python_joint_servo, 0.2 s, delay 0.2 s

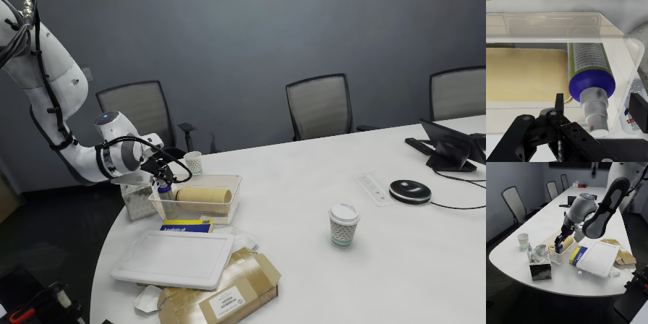R joints 17 42 -2 -117 -24 185 20, 640 225 161, 40 14 -90, -32 95 1, 68. Camera 130 -528 648, 72 52 -46, 53 -84 -11
arm.servo_j([0.294, 0.741, -0.032, -2.035, -0.415, 3.233, 0.348])
arm.gripper.move(0.068)

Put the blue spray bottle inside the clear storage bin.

arm.servo_j([0.243, 0.472, 0.025, -2.245, -0.411, 3.143, 0.331])
